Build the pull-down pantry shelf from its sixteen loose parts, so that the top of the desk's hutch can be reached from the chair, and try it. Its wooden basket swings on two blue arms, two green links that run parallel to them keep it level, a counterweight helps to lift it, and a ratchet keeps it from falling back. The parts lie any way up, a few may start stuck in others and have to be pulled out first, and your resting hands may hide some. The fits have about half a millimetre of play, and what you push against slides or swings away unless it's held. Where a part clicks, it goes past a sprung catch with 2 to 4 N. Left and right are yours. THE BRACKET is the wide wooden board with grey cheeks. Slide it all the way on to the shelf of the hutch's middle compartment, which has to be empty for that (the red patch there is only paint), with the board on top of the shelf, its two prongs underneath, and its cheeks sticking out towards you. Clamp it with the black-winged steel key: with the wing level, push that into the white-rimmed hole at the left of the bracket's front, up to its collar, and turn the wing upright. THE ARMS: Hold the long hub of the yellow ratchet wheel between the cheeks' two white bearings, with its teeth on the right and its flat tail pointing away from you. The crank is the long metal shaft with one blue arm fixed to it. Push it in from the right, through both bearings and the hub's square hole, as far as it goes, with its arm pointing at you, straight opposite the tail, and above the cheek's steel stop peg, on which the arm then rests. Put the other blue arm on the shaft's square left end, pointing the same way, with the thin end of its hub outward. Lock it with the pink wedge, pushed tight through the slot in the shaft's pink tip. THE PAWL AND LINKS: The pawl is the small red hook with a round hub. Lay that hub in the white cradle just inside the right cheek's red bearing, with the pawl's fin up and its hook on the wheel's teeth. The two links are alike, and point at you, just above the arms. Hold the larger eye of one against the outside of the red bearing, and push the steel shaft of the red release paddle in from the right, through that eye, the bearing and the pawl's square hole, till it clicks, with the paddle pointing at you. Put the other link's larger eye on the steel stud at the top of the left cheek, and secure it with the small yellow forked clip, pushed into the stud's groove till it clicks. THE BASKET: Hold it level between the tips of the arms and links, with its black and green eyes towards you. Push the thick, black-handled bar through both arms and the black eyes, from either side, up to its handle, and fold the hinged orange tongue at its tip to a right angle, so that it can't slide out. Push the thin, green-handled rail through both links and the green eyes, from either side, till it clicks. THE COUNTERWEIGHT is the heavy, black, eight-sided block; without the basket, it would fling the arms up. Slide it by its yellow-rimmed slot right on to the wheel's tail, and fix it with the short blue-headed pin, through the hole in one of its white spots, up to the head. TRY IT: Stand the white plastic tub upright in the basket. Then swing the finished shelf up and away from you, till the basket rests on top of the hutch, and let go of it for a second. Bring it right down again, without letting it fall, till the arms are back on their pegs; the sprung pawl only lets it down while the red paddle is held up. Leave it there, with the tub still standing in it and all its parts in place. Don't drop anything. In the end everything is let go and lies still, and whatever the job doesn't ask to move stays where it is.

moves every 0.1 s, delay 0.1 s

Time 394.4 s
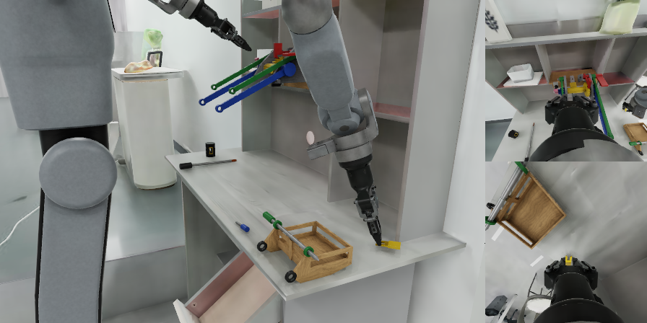C516 R576599428532594488534501594022e516468381 L507500525577556530532506405016e402419573

R499475500 L514497470511512499500
R501480501 L509499479507508500500
R499482499502495500490e495491481 L508498480507509499500
R495480495503492500490e491489471 L511498472511513498500
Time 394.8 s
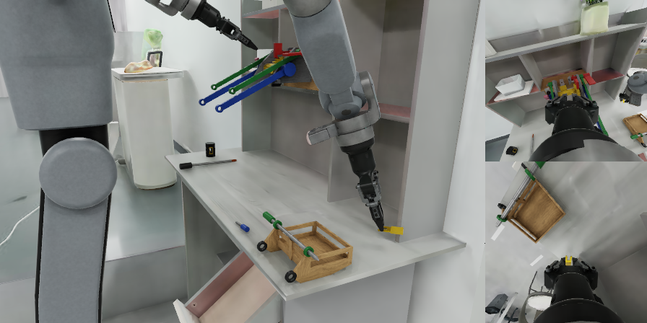C516 R575591428532594490530500595022e515463376 L513498515583551524517518403016e412414566

R493477493506489499490 L510501469512514499500e522486479
R490479497507485499490 L509502471512514499500
R487481494506484500490 L510500475513514498500
R486481497506483500490 L509501478512514499500
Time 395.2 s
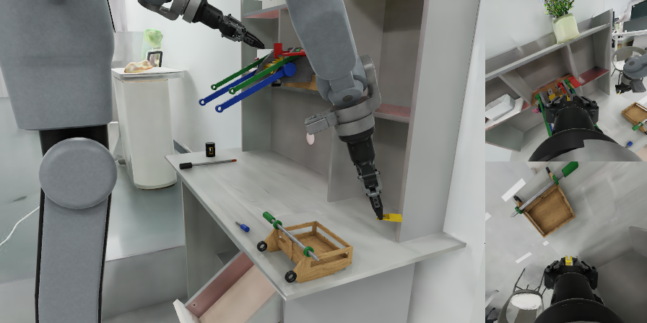C516 R573583426534594502513493599022e510459364 L517498504588545516500534406016e418410560

R487479499507484499490 L508501482512514499500
R487479500507484499490 L508500485512513498500
R487479502507484500490 L506502487512513499500
R487479505507484500490 L505503488512514499500
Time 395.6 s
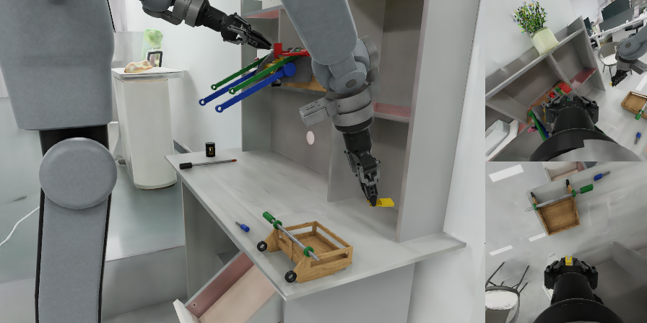C516 R568575427532593520488483598022e503455351 L520498496591542505481550416016e421407556

R488478507507484499490e481502475 L504503491512514498500
R488478508506484499490e482504478 L503504492513513498500
R489477512507484499490 L502505493513513499500
R489476514507484499490 L502505493512514499500e496498501
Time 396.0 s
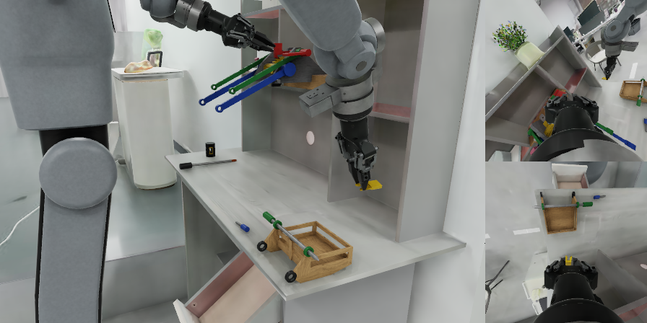C516 R562566431524589538461473588022e495455341 L522500490591540491464567435016e420404554

R489475514507484499490 L502506495512513498500e496499502
R488474516507484499490 L501507496512513498500
R488473516507484499490 L501507494512513499500
R489473517507484499490 L502506495512513499500
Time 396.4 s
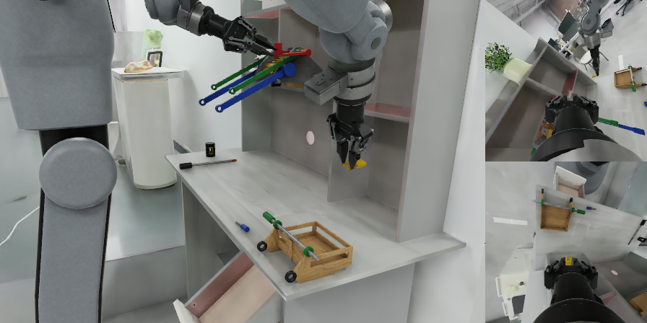C516 R556558436515586550443467575022e492454338 L522502487590540480456577453016e419403553

R489472517507484499490e500487502 L502506494512514498500
R488471517507484499490e501484504 L503507495512513498500
R488472515506484498490 L504508493512513498500
R488473515506484499490 L505506491512513498500
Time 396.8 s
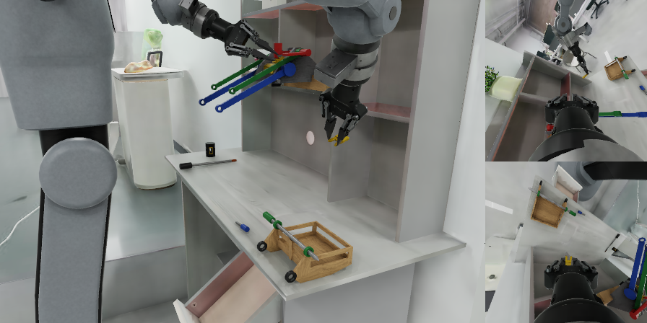C516 R549545445500579561424460552022e492450339 L523505483584543467450585481016e419400549

R487472516506484499490 L506506492512513498500
R488470516507485498490 L507506491512513498500e506499494
R494480511504491499490e503483509 L505504496507507499500e503503502
R493481510504491499490e505480512 L506503494506507499500
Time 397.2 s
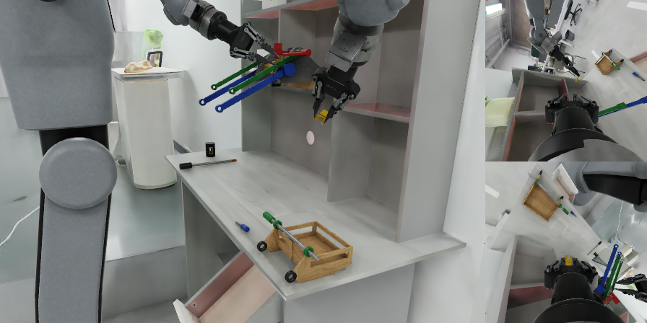C516 R544536450488574566416457533022e493447341 L525507480579546461450587502016e422398545

R487476512505487499490 L506506489509512498500
R492481509503491499490 L506504494507508499500
R492481510503491499490 L507505495507507499500e505504502
R488476513505488499490 L507505491508510498500e507506503
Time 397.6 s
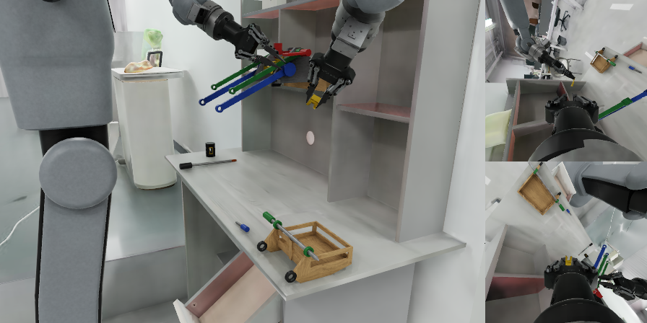C516 R538528455477570568412456516022e495441345 L527509476574551455453586521016e425398542

R491477514505489498490e505485513 L508503493507508499500
R497488507502495499490e502486510 L509505491508509499500
R500497500 L510507488509511498500e512507499
L508505493506507499500e508511509
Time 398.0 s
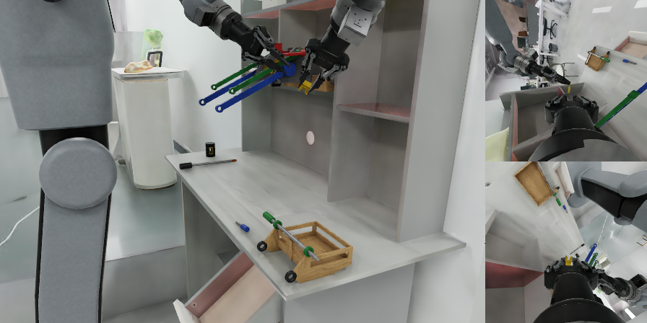C516 R536522459471568568410457505022e496437349 L530512472569555452458584535016e427398540

L508503496502503499500
L507504494502502499500
Re499492504 L506506494502502500500
Re499491504 L505504495e506512512
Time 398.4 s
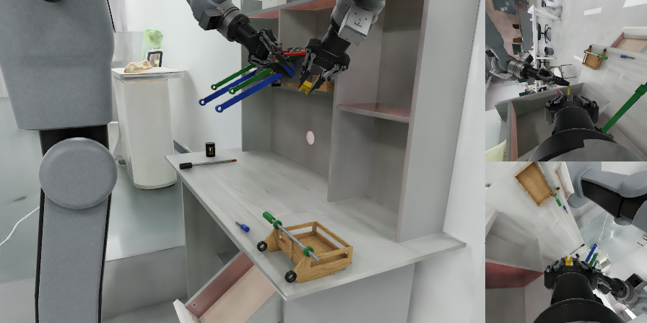C516 R536522459471567568410456506022e496437349 L533514470566557451461582542016e431402542

L505504497501501499500e505515516
L504503496500501499500
L504503495501502500500
L505503496
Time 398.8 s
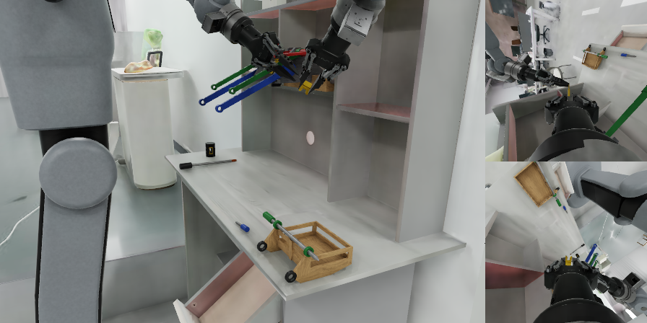C516 R536522459471568568410456506022e496435350 L534516468565557451462581544016e433406545

L503502497e503510510
Re500494504 Le501509511
Re500494504
hold
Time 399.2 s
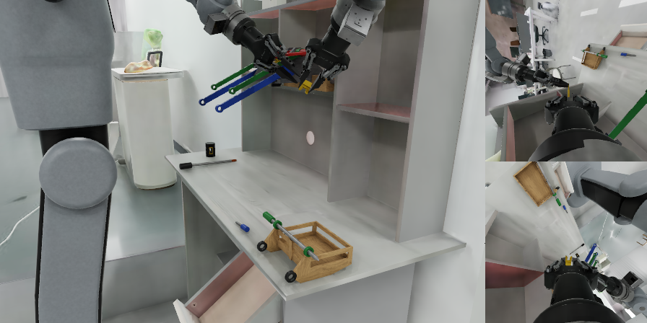C516 R536521459471567568410456505022e496434350 L535516468565558451462581545016e434407546

hold
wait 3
L507503499500501500500
L513505497501502500500
L511503498
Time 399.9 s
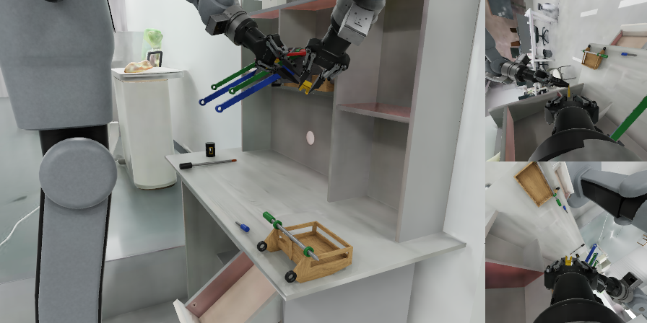C516 R536522459471568568410456506022e496434351 L537517467564558450463581546016e436409546

L508503497e506511507
L506505496e507515510
L506505496
L505502498
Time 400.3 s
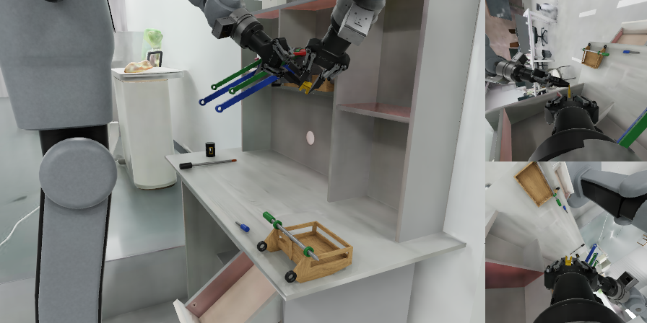C516 R536522459471568568410456506022e496434351 L540519466564558450463581546016e438412547

L504503498
L504503497e505510505
L505504496e505512507
L506504497
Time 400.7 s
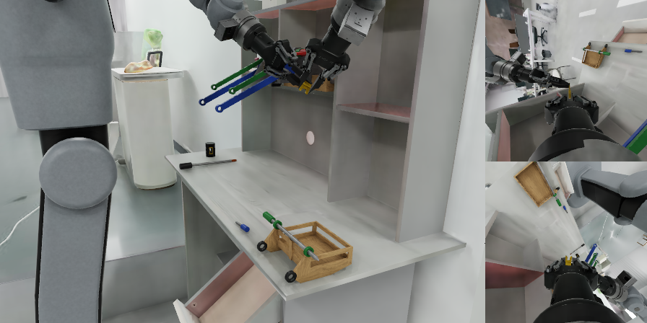C516 R536522459471568568410456506022e496434351 L541520464564558450463581546016e440415548

L504502498
L502500499500500500484
L501500500500500500484e500504503
L500500500500500500492e500504503
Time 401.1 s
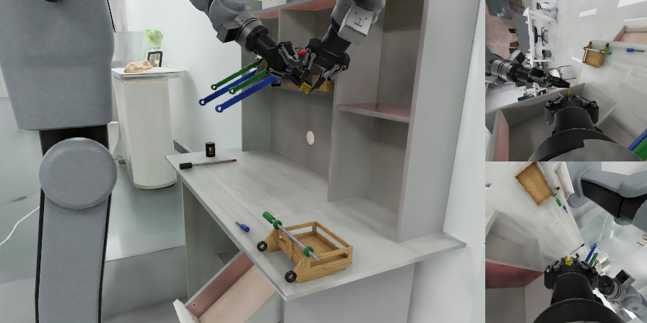C516 R536522459471568568410456506022e496434351 L543521464564558450463581546007e441417549

L500499499500500500495
L500499499500500500495
L500499499500500500495
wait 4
R500501500500500500514
R500501500500500500512
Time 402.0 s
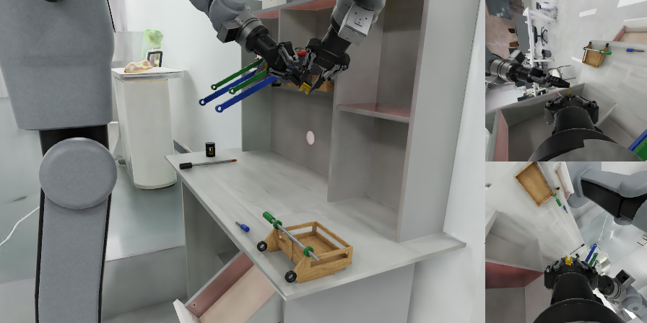C516 R536522459471568568410456506022e496434351 L543521464564558450463581546007e441417549

R500500500500500500509
hold
hold
hold
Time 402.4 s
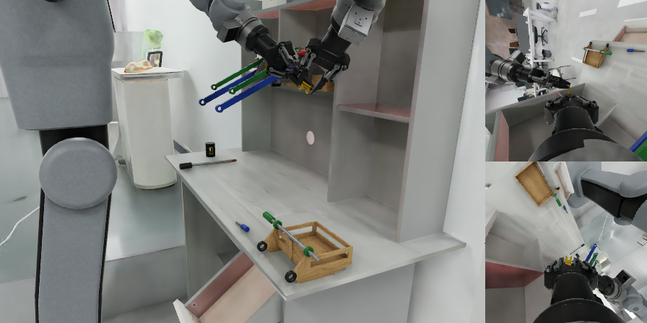C516 R536522459472568568410457506032e496433350 L543521464564558450463581546007e441417549

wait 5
R504491491
R507483483
R512481481 L490492508503499499494
R511485482499501499500 L481483516506499498494
R511487483498501500500 L475479517507499499494e470481511
